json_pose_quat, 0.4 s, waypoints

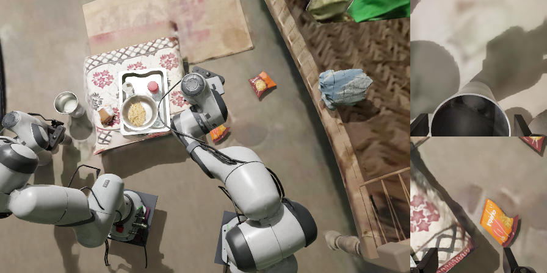R 490 13 370, 20 -5 -98, -21 -98 0, 68. L 248 695 97, 0 -1 -100, -98 22 0, 88. Camera 126 -71 1461, 20 4 -98, 21 -98 0
{"right": {"position": [0.490, 0.013, 0.370], "rotation": [0.013, 0.989, -0.103, 0.104], "gripper": 0.068}, "left": {"position": [0.248, 0.695, 0.097], "rotation": [0.003, 0.625, -0.781, 0.005], "gripper": 0.088}}

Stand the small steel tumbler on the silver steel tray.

{"left": {"position": [0.249, 0.699, 0.095], "rotation": [0.002, 0.629, -0.778, 0.002], "gripper": 0.036}}
